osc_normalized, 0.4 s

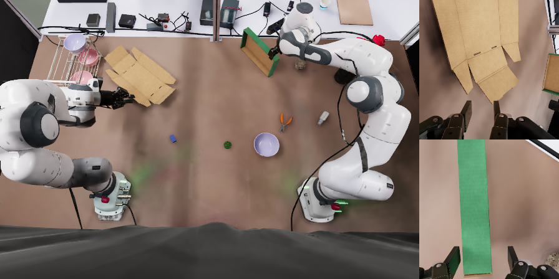R 730 -329 160, 13 7 -99, 59 -81 2, 66. L 438 452 149, 36 -66 -66, 44 -50 74, 33. Camera -147 4 1219, 32 2 -95, 3 -100 -1

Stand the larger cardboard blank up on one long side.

[-0.004, -0.001, 0.219, 0.000, 0.000, 0.000, -0.51, 0.061, 0.100, -0.216, -0.039, -0.131, 0.183, 0.26]
